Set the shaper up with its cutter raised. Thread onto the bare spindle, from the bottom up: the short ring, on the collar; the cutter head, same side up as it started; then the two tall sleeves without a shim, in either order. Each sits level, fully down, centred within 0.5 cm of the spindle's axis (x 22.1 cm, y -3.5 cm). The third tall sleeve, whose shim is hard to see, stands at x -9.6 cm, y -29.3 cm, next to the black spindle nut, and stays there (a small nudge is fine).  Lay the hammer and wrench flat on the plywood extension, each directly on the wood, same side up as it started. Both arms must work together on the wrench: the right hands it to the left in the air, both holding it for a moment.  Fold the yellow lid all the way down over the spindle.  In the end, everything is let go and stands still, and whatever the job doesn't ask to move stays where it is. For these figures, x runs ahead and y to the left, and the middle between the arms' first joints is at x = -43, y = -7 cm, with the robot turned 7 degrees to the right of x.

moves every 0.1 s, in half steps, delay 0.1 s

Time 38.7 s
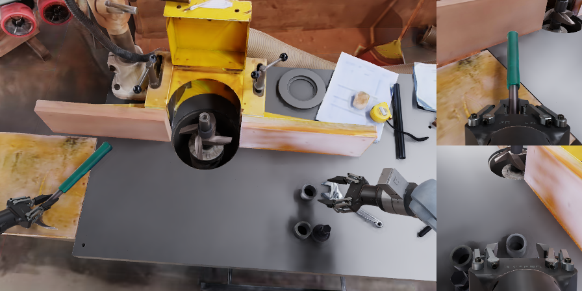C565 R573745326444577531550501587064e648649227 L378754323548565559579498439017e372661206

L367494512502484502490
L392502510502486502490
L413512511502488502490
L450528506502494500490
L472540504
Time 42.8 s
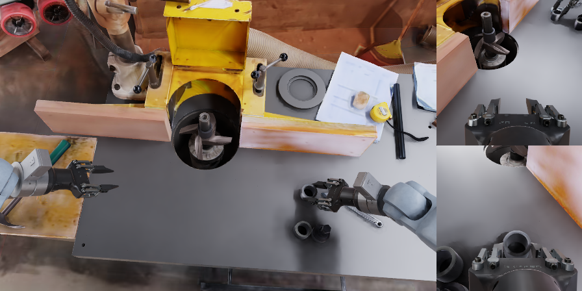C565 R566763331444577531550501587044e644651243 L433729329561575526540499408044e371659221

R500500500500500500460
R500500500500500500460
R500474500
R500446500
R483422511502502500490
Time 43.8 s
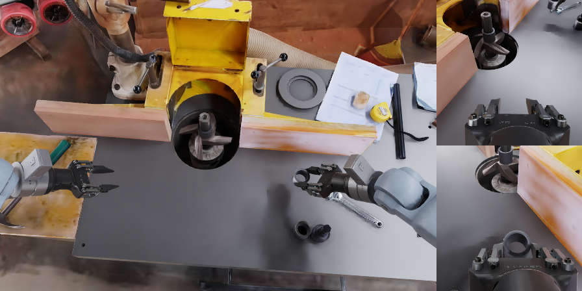C565 R553744340450577539563501578044e641646248 L433729329561575526539499408044e371659221

R376446556502524500490
R378446555502522502490
R380448557502524502490
R382446563502524500490e407466601
R382446563502524500490e393460596
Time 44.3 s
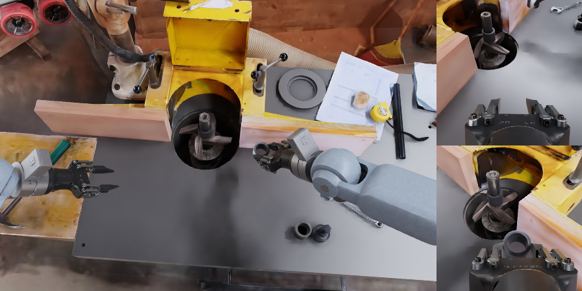C565 R527733353460577549578501562044e627643268 L433729328561575526539499408044e371659221

R389442571504526500490
R395456572504524502490
R397466576504520502490
R415488571502518500490e394498554
R427494570502514502490e403504543
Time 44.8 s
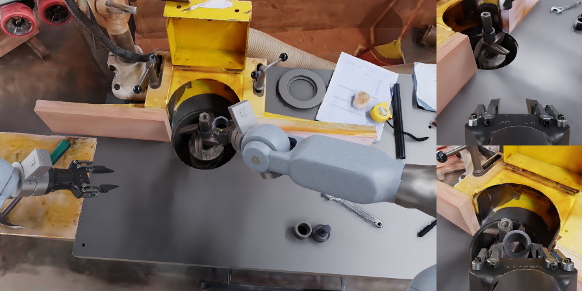C565 R498725370472577557590501544044e599638289 L433729328561575526539499408044e371659221

R452502558502510502490
R469504544500508500490
R484498525
R491492511
R500494504
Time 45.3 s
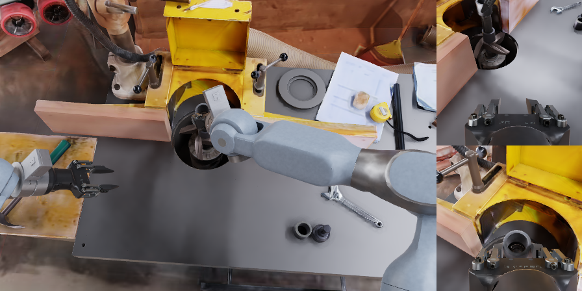C565 R490726378475577558592500540044e585640295 L433729328561575526539499408044e371659221

R498494502
R498494502
R498494502
R498494500
R498496500
hold
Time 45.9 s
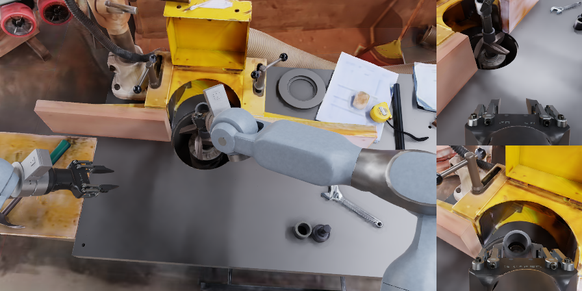C565 R490726378474577558592501539044e585640295 L433729328561575526539499408044e371659221

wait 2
R502504498
R504510496
R504514496
R504516496
R504516498
R504516498
R502518498e506520502
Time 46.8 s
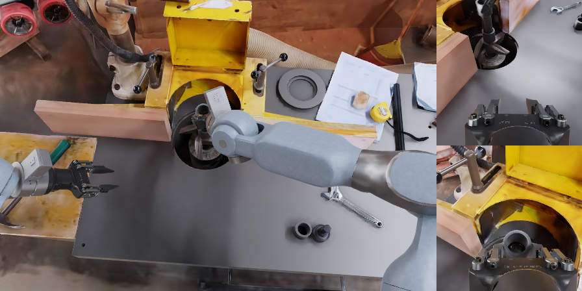C565 R490727378474577559592501539044e586641295 L433729328561575526539499408044e371659221

R502516498e506522502
R502532498
R502540500
R502540498
R502534498
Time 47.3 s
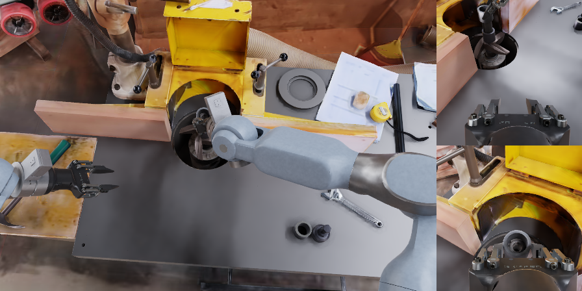C565 R490733378474577559592501539044e586646295 L433729328561575526539499408044e371659221

R502530500
R502532500e502530502
R502528500e504532502
R502520498
R502514500
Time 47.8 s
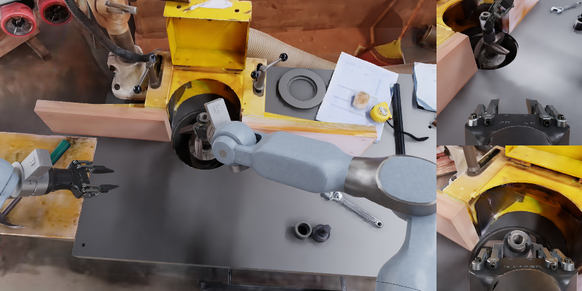C565 R490739378474577558592501540044e586651296 L433729328561575526539499408044e371659221

R500514500
R500516500
R500516500
R502514500e504520500
R502510500e504518500
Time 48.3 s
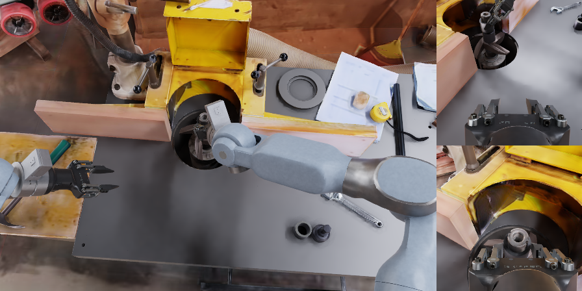C565 R490742378474577559592500540044e586653296 L433729328561575525539499408044e371659221

R502506498
hold
hold
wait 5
R500500500500500500516
R500500500500500500516
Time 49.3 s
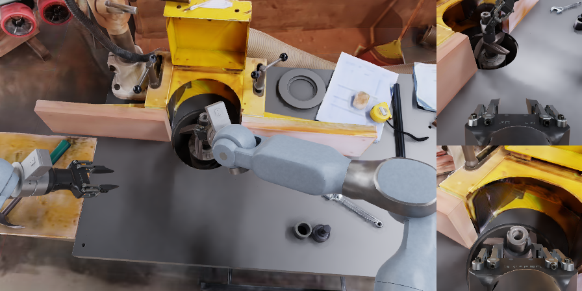C565 R491743378474577558592501540045e586655296 L433729328561575525539499408044e371659221

R500500500500500500515
R500500500500500500505
hold
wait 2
R507480483
R514458467
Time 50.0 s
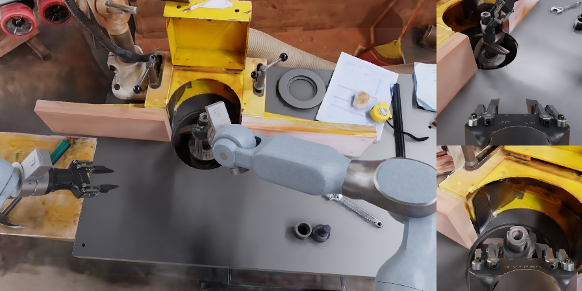C565 R492742377475577558592500539059e589653295 L433729328561575525539499408044e371659221

R522436450
R529430438
R553450436500492502500
R567472437500488502500
R600504438500486500500
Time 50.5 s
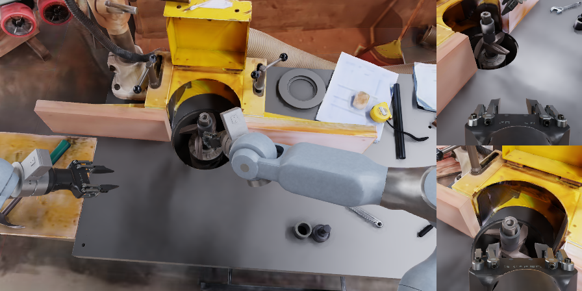C565 R504729364472576558591501542059e605647286 L433729328561575525539499408044e371659221

R611520433500482498500
R625532432498484498500
R619528433498484500500
R623528434498484498494e592486389
R624528436498484498494e579484382
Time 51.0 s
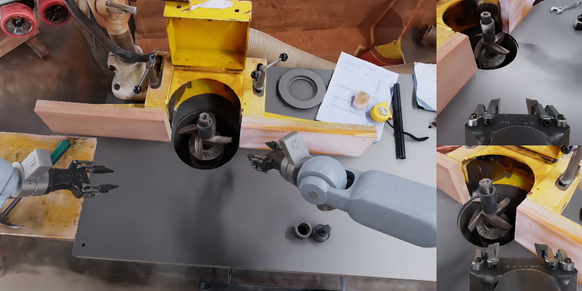C565 R530733351465576555584500554059e630646266 L433729328561575525539499408044e371659221

R624526438498484500494
R626528438496484500500
R628526440498486500500
R628524442498486500500
R630526444498486500500
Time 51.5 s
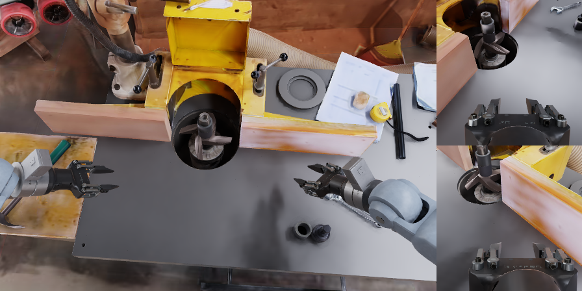C565 R561739335456576547574500567053e646648234 L433729328561575525539499408044e371659221

R630524448500488500500
R628526448500488500494
R626526448498488500494
R613522455498490500495
R600518464500492500500
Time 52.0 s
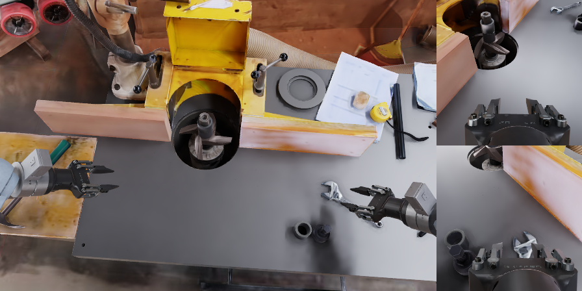C565 R591745321450577540563501577047e650656208 L433729328561575525539499408044e371659221

R572514474
R557512482498498500500
R527506490
R514504497
hold
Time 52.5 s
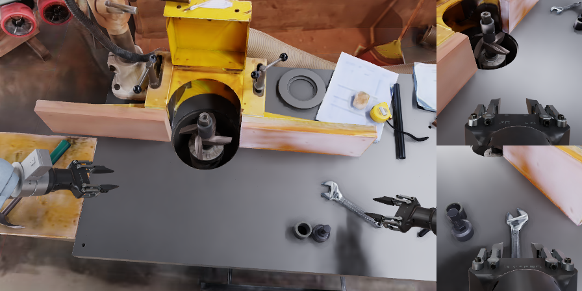C565 R605747316448577538560501580046e649658202 L433729328561575525539499408044e371659221

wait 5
R494520506
R485538511
R479556512498498500500
R479562512
R484556507
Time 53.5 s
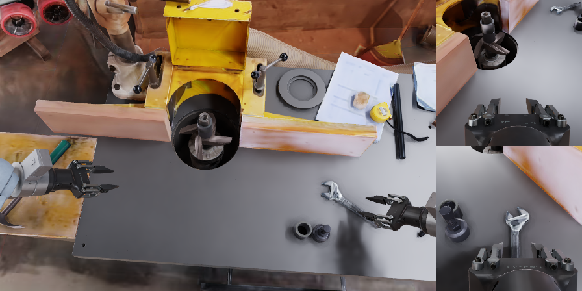C565 R601756319448576538559500581046e650656210 L433729328561575525539499408044e371659221

R490548503
R494538502
R494534500
R498522498
R500510498
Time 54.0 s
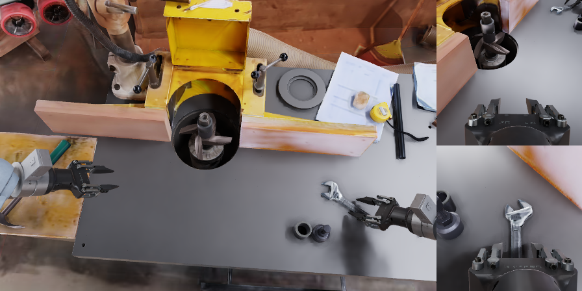C565 R599764320448577538559501581046e650654218 L433729328561575525539499408044e371659221

hold
hold
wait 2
R500502498500500500460
R500502500500500500460
R500500500500500500465
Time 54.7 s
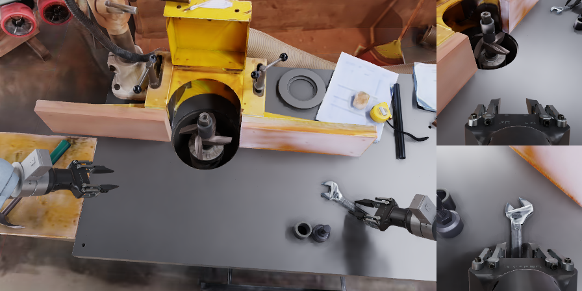C565 R599765320448577538559501580019e650654219 L433729328561575525539499408044e371659221

R500500500500500498482
R500500498500500498482
R500500498500500500482
R500474500
R500446500
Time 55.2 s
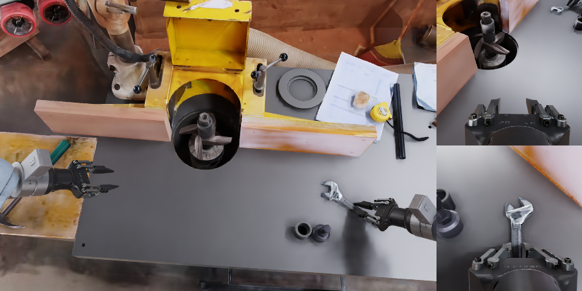C565 R600765319448578536560502580019e650654218 L433729328561575525539499408044e371659222

R485422511504496500490 L524498498500504500500
R467414517506492502490 L546498497500506500500
R437432519504486502490 L568496495500510500500
R417450520504480502490 L574498494500510500500
R383462523504472502490 L578498494500512500500
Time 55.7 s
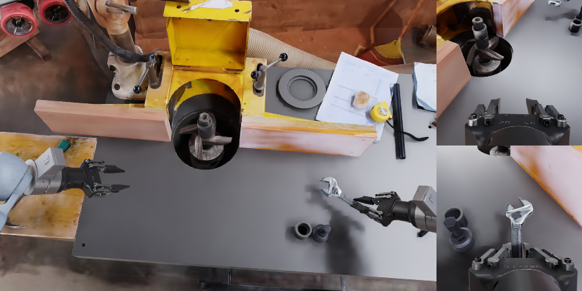C565 R593751320446578533554502584019e649653216 L442728328562575523535499407044e371658225

R367468524502468502490 L576498492500512502500
R355470523502466500490 L574498494498512502500
R359472523502466500490 L576496492498512500500
R359472521502466502490 L574496496500510500500
R363474522502466502490 L574496494500510500500
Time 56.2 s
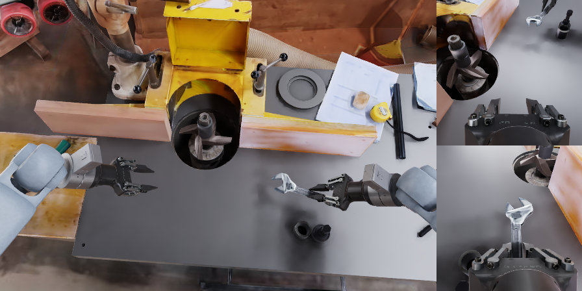C565 R556745325438577516526501597019e642645243 L462728328563576516525499403044e373656237

R363476522502468502490 L574498492500512500500
R361476521502468502490 L574498494500512502500
R365480512502472500490e433502597 L574496496500510502500
R366482510502474500490e430508588 L574494494500510500500
R382486503500480502490 L572496495498510500500
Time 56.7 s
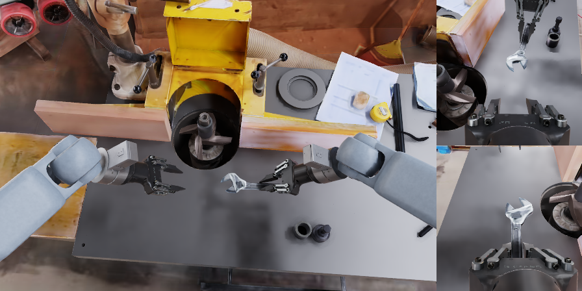C565 R523741328437578499500501600019e628642268 L481727327564576510516500401044e377654250

R396488500500486502490 L570498497498510502500
R426492502502490502490 L558496500500510502500
R442492500502492502490 L542498501500506500500
R472492504 L518498503e511484517
R486490503 L504500502e504486506
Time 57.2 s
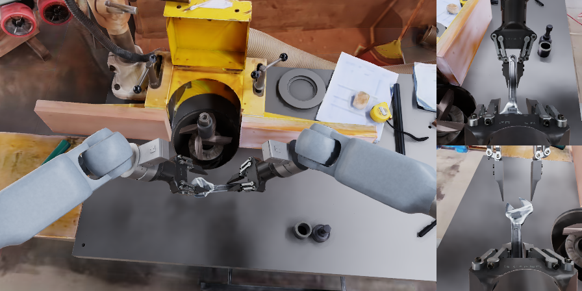C565 R506741327437577493491501600019e617643279 L494727325564577505509499400044e381653260

R496492504 L496498504
R494492504
R494492504
R496492502
R498496502
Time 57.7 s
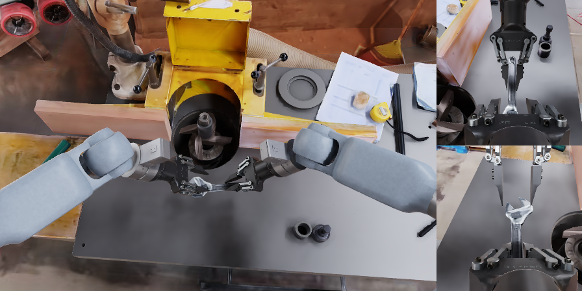C565 R506740327437577493491501600019e617643279 L494726326564577505509499400044e382651261

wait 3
L514520501
L528538502
L532552498
L528552500
L518546501
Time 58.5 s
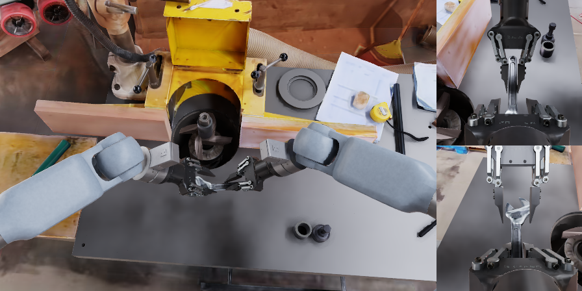C565 R506740328437577494491501600019e617643279 L500735326564577506509499400044e384653265

L512538499e513496519
L504522502e509492511
L500508500
L500500504
hold
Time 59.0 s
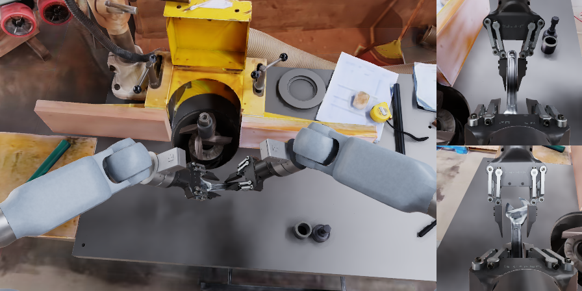C565 R506740328436577494491501600019e617643279 L501740326564577505509499400044e386653269

hold
L500500500502500500460
L500500500500500500460
L500500498500500500466
L500500498500500500482
L500500498500500500481
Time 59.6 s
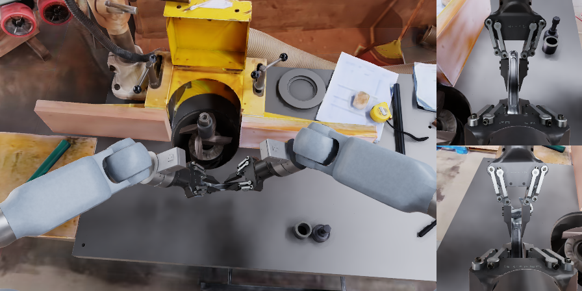C565 R506740327436577494491501600019e617643279 L501739327564577506510499400019e386653269

L500500498500500500481
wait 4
R500500500500500500524
R500500500500500500524
R500500500500500500521
R502504498498500500506 L500498504
R502504496 L500498504
R502504496 L500498504
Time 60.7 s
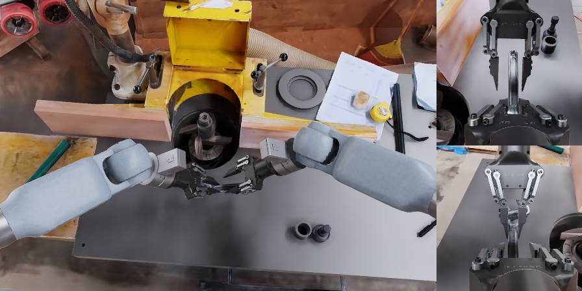C565 R505739328436577494491500600042e617643279 L501740326564577505509499400019e386653268

R502504496 L500498504
R518480499 L500498504
R534458501
R557442510 L472498500
R571442507 L446500496
R597456511502500500510 L406506497498492500490
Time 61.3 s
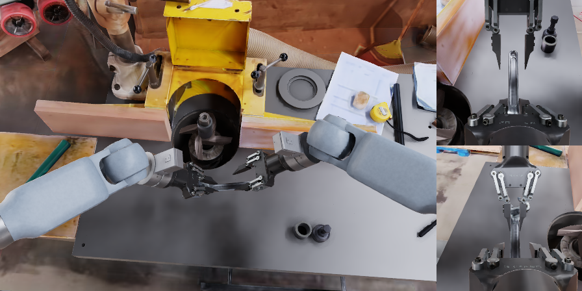C565 R513731328436576493491502600042e622640274 L498739326564577506509500400019e385653265

R613468511502500500510 L383506497498488500490
R611476516502502498513 L368510504500476500490
R598476517502502498508 L368514510500468500490
R571482513500502500507 L368516508500464500490
R555490510 L368516510498464500490
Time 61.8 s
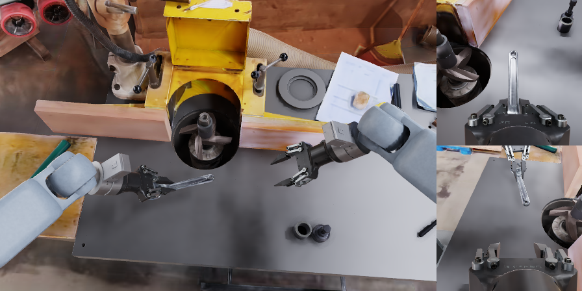C565 R539723331436576493491501600058e631637262 L464742328561577520531500405019e374656240

R529496506 L366516510498464500490
R512498505 L365516514500464500490
L363518514500462500490
L363518514500462500490
L363518512498462500490
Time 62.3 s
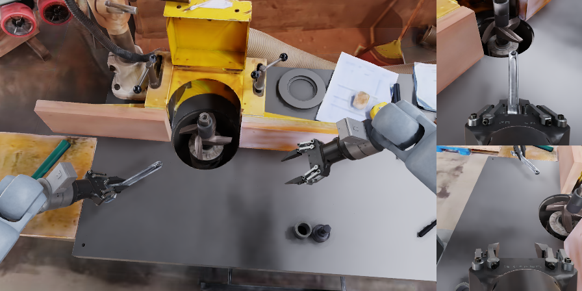C565 R543722331436576494491501600059e633637260 L433745331553576537557500418019e371659221

L363520512498462500490
L361518513498462500490
L360520511498462500490
L368520510498464500490
L380520509498468500490
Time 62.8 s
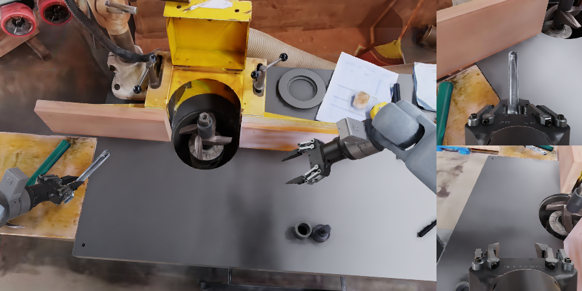C565 R543722331436576494491501600059e633637260 L396749335537577553582499443019e371661211

L408532507500476500490
L432546503500482500490
L466556497498490500490
L486556497
L498546496
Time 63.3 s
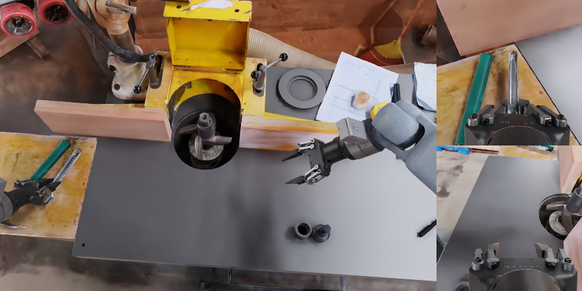C565 R543722331436576494491501600059e633637260 L382758336529576558589500455019e371660213

L498536496
L498518498
L500508498
hold
hold
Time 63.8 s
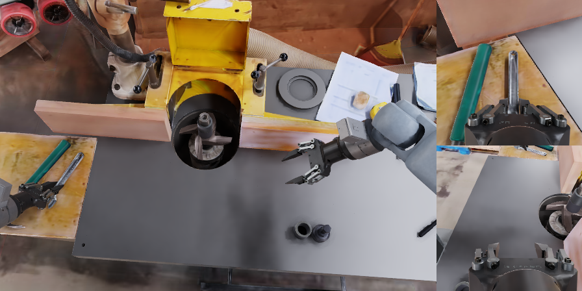C565 R543722331436576494491501600059e633637260 L382764336529577557589500455019e371660216

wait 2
L502502498498500498521
L500502498498500500521
L500502498500500500519
L500502498500500500507
hold
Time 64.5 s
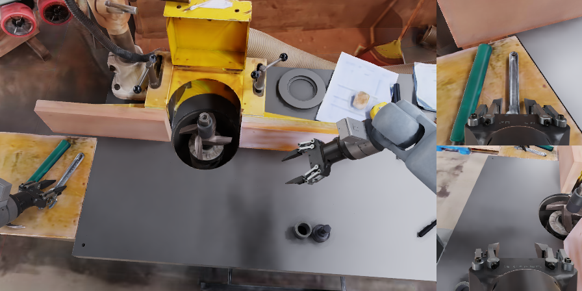C565 R543722331436577494491501600059e633637260 L382763336529576557589500455039e371659216

L500502496
hold
hold
L495476488
L490452477
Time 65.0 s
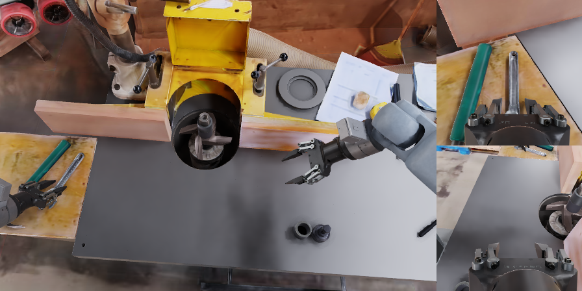C565 R543722331436577494491501600059e633637260 L382763334530577556589499455039e371660213

L491424481
L501414484504498500500
L526416504508496499500
L548426518508496497500
L581424540510496497500
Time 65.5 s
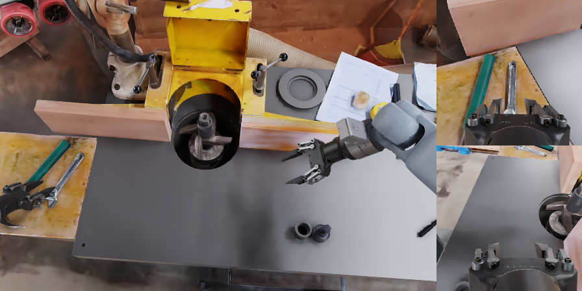C565 R543722331436577494491501600059e633637260 L382747331528576559591499458039e372663202

L594420553512492497500
L613418558514492497500
L613418558514492497500
L615418557514494497496
L611418556512492497500e492482555
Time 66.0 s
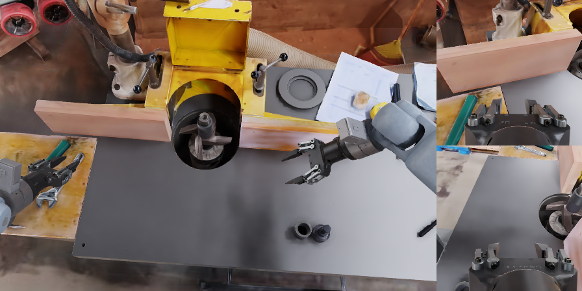C565 R543722331436577494491501600059e633637260 L404728344524569568594500467039e372664205

L610420554512492499495e493478565
L610422552512494499500
L610420554514492497500
L607416558514490497500
L605420560512492499500
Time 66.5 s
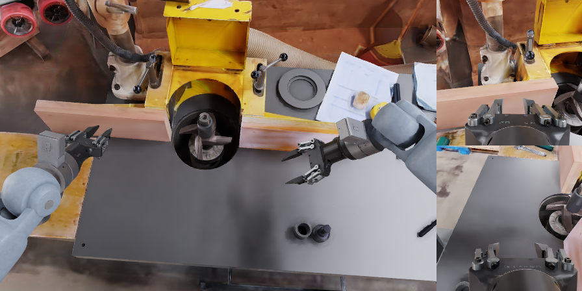C565 R543722331436577494491501600059e633637260 L430709358518561577597500477034e371659224

L601420567514492499500
L592426579512492497500
L583434590512492497500
L564438609512490499500
L559448616510490497500
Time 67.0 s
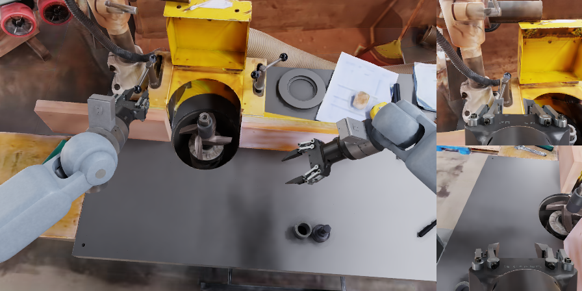C565 R543722331436577494491501600059e633637260 L457691380513553584599500485034e380648256

L542458625508490497500
L530466628506492498500
L517474617506492498500
L510478602506492498500
L506486576504494500500
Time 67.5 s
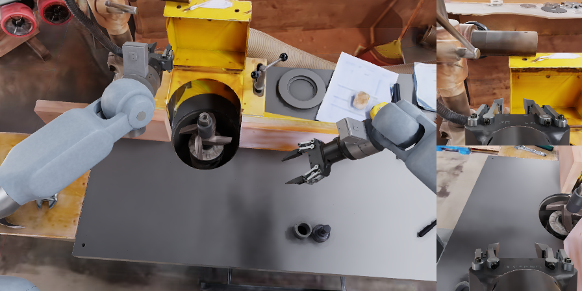C565 R543722331436577494491501600059e633637260 L467684408509548587599499490034e395643277

L504486558
L498490530
L497494512
L496496504
L498496502
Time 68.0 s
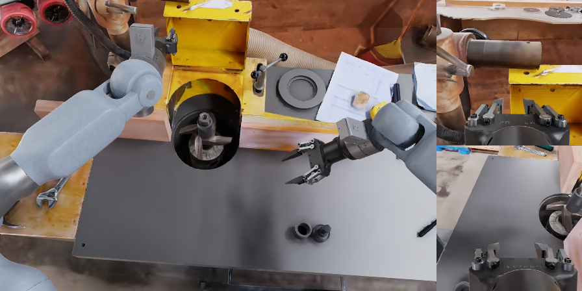C565 R543722331436577494491501600059e633637260 L467683415508548588600499492034e401643283

L500496502
L500496502
L500496502
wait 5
L498502522
L497506544
L496514552
